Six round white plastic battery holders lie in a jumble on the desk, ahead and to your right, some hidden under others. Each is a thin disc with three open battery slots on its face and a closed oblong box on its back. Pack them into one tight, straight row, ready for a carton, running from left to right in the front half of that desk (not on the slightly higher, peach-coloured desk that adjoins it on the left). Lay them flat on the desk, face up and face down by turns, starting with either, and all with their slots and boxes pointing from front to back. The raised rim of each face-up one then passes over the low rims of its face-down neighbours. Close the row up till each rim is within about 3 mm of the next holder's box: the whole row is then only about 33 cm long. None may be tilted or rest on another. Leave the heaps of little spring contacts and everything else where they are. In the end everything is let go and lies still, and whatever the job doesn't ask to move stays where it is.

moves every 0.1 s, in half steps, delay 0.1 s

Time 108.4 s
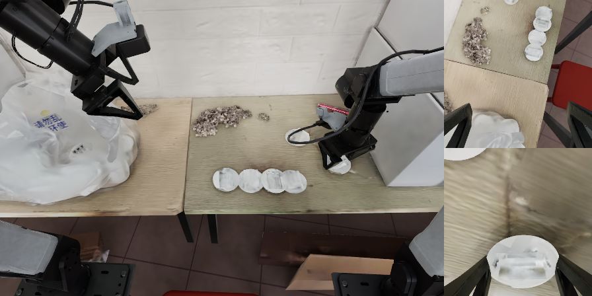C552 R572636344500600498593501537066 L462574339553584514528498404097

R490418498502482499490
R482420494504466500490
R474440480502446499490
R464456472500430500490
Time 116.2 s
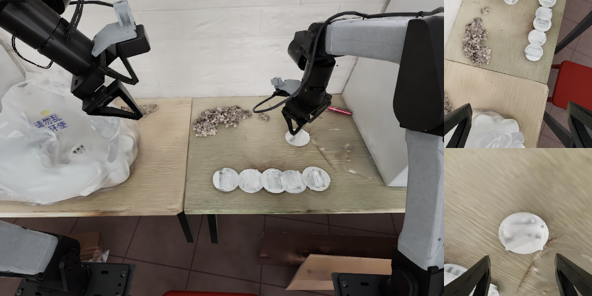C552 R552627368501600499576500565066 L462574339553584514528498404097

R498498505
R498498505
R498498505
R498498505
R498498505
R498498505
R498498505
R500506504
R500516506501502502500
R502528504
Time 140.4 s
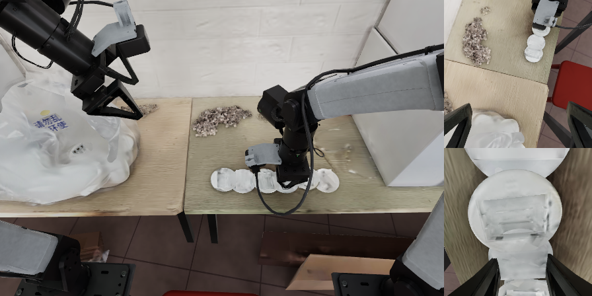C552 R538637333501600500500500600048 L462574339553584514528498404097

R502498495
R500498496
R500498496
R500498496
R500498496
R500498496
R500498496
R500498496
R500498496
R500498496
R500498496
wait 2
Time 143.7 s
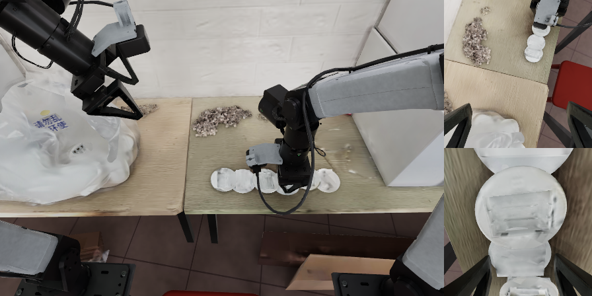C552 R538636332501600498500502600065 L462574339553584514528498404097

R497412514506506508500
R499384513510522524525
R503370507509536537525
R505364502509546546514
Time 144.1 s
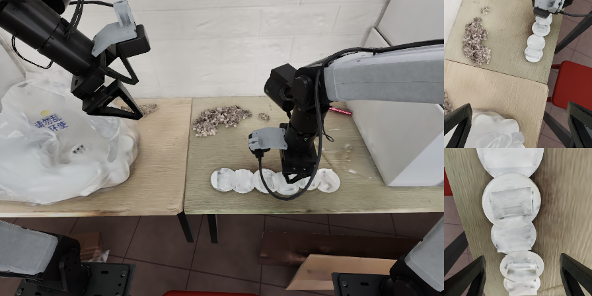C552 R538623334495600502506499600082 L462574339553584514528498404097

R501362502506550552500
R494386500504544546500
R489408500502536540500
R486446502501522528500
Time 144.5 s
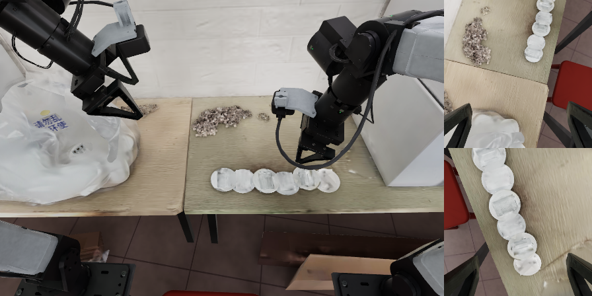C552 R541602334474596511530497595089 L462574339553584514528498404097

R486472504501512517500
R486484508502506510500
R488488512503504507500
R490488513505502507500
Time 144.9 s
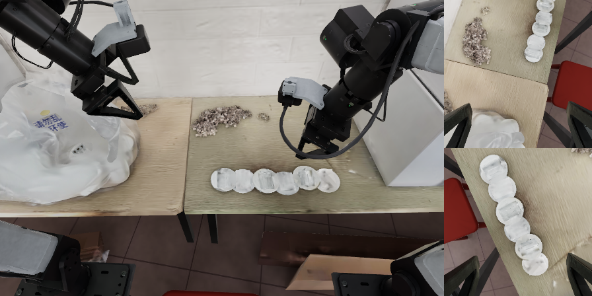C552 R540599333469594511537502593089 L462574339553584514528498404097

R489488515507502506500
R489488515507502506500
R490488517507502506500
R490488517507500506500
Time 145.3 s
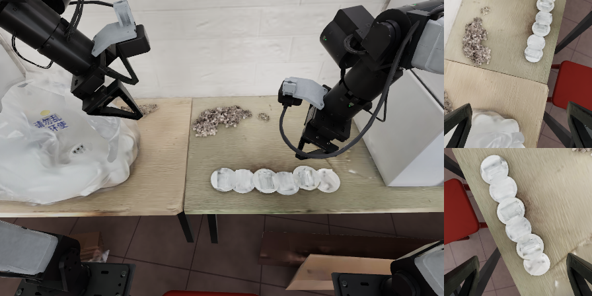C552 R540599333468594510538502593089 L462574339553584514528498404097

R490488517509500505500
R490488517509500505500
R492488516509500505500
R492488516509500505500
R492488516509500505500
R492488516509500505500
R492488516509500505500
R491488515506500504500
R493490514506500504500
R494490511506500504500
R495496509
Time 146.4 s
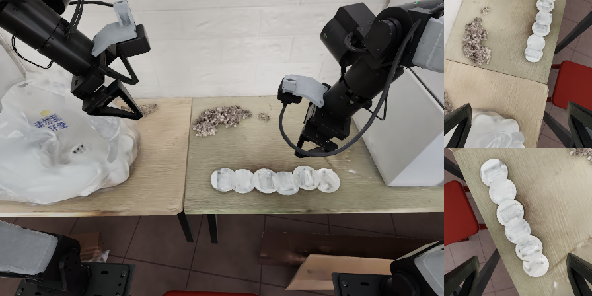C552 R540598333467594511538502593089 L462574339553584514528498404097

R497496508
R497496508
R496496506
R496496506
R496496506
R496518506501492493492
R495542504500482485492
R494584500498466468494
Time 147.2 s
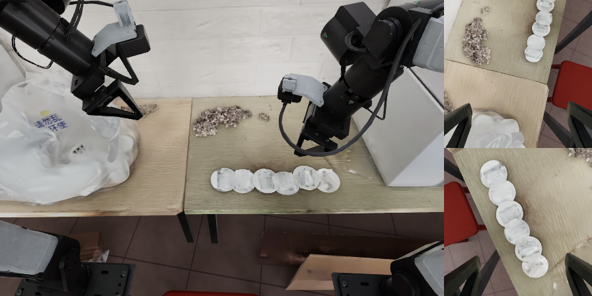C552 R540598334467594512537501593084 L462574339553584514528498404097

R495626498493452453500
R500652494489444444500
R507656495490442441500
R511634500496454454500
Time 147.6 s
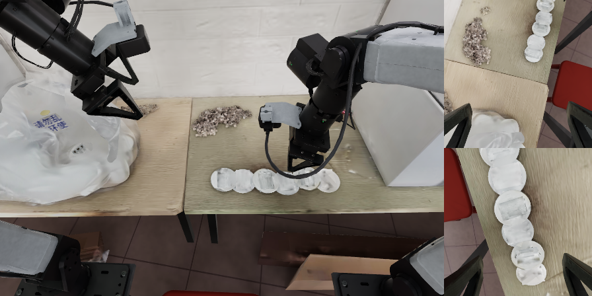C552 R537617333486599500513501599081 L462574339553584514528498404097

R513616501501468467500
R516592502504480479500
R513576501503488486500
R509558501502492488500
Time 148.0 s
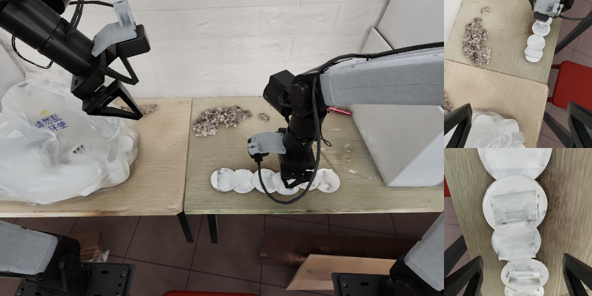C552 R538630334497600500502500600081 L462574339553584514528498404097

R507546497501494491500
R508534492499494492500
R511528489496494491500
R512526486495494489500
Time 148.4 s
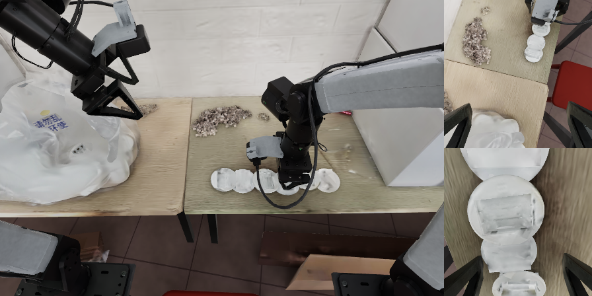C552 R537633335496600502501498600081 L462574339553584514528498404097

R513526484494494490500
R513524484494494490500
R513524484494494490500
R512524482494494490500
R512524482494494490500
R513524484494494490500
R512524482494494490500
R512524482494496490500
R512524482494496490500
R513524484494496490500
R513524484494496490500
R512524482494496490500
R513524484494496490500
R512524482494496490500
R512524482494496490500
R512524482494496490500
R512524482494496490500
R513524484494496490500
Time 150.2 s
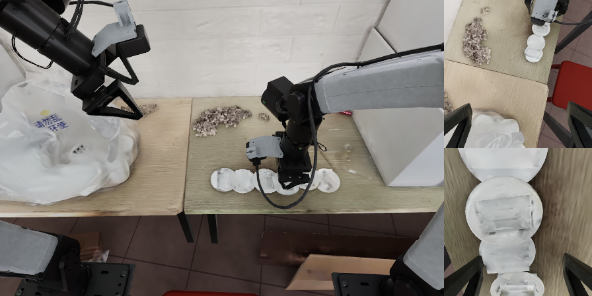C552 R537633335497600503501497600081 L462574339553584514528498404097

R513522484494496490500
R511514489495496493500
R508508492498498494500
R506508493
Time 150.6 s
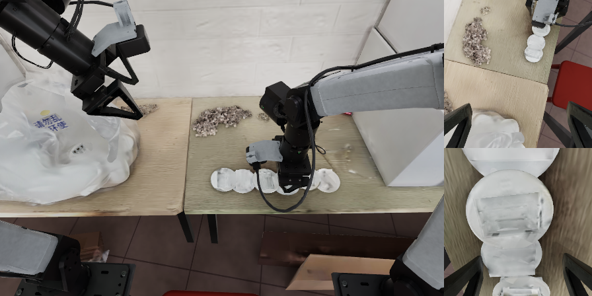C552 R538635334499600501500499600081 L462574339553584514528498404097

R506508493
R506508493
R506508493
R506508493
R506506493
R506504493
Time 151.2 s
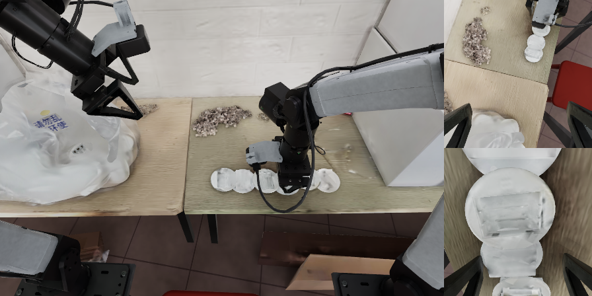C552 R538636334500600501499499600081 L462574339553584514528498404097

R504502494
R503500497
R501500497498498501470
R501500497500498500470
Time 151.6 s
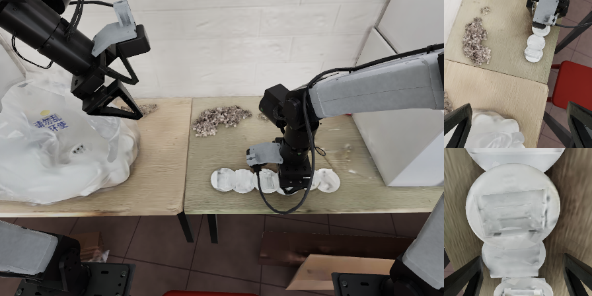C552 R538636333501600500499500600068 L462574339553584514528498404097

R501500497500498500483
hold
hold
hold
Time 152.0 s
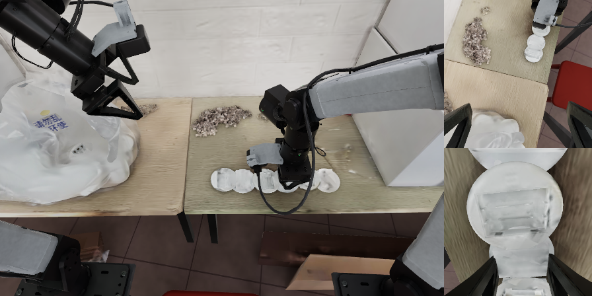C552 R539636333501600500499500600051 L462574339553584514528498404097

R500498500500500500517
R500498500500500500517
R498498501500500500510
hold
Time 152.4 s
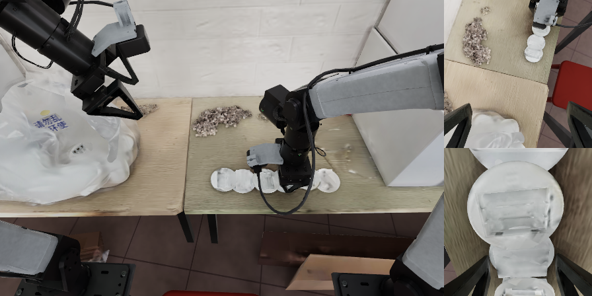C552 R539636333501600500499500600067 L462574339553584514528498404097

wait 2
R501482502
R501468502
R501436502500504504500
R499406507504508509500
R499372509508524525522
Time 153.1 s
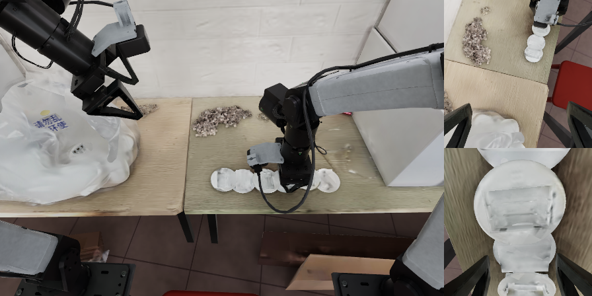C552 R539632333502600499499501600067 L462574339553584514528498404097

R502354506508540540522
R507348501506552550512
R504348498504558555500
R496372495502550551500
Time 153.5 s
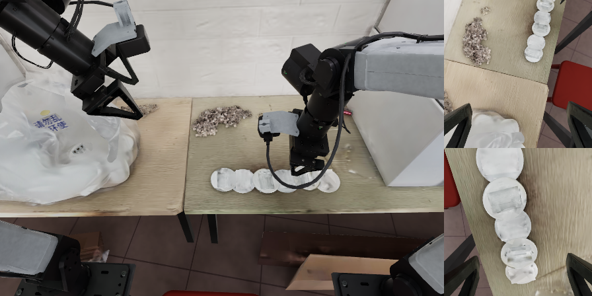C552 R540613335486599507516495599089 L462574339553584514528498404097

R493394494500542546500
R491432493498528531500
R490458496498516520500
R490472498499510513500
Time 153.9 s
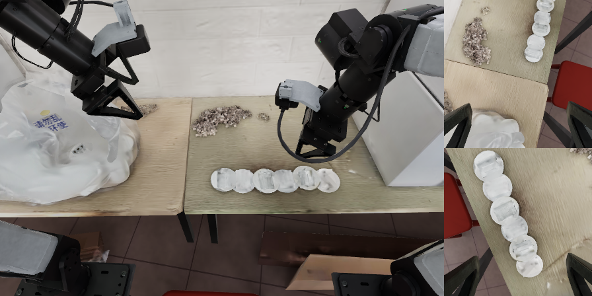C552 R540601334470595512535499594089 L462574339553584514528498404097

R493474503500506511500
R493474505502506510500
R494474507504506509500
R494476507504506509500
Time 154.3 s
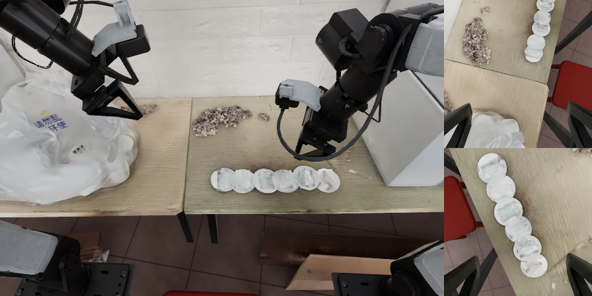C552 R540600334470595511536501593089 L462574339553584514528498404097

R494476507504504509500
R494476507506504508500
R494476507506504508500
R494476507506504508500
R494476507504504509500
R494476507504504509500
R496476506505504507500
R497478508505504507500
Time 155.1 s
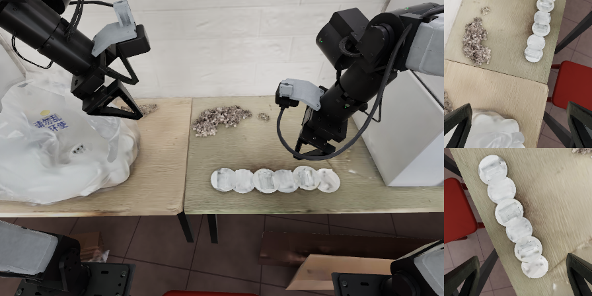C552 R540600334469594511536501593089 L462574339553584514528498404097

R497478508505504507500
R497478508505504507500
R497478508505502507500
R497478508505502507500
R497480508505502507500
R497480508505502507500
R498480505505502507500
R498480505505502507500
R498480505505502507500
R499482507505502507500
R499482507504502505500
R498484505504502505500
R495486504
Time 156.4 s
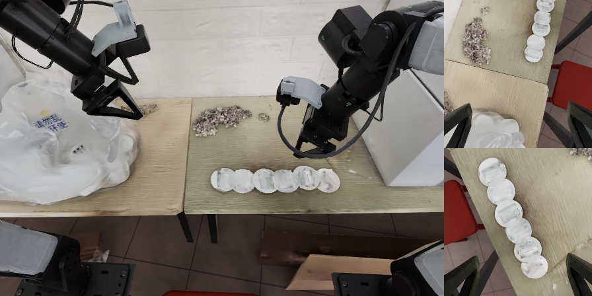C552 R540599334468594512537501593089 L462574339553584514528498404097

R497486503
R497486503
R497486503
R497486503
R497486503
R497486503
R497488503
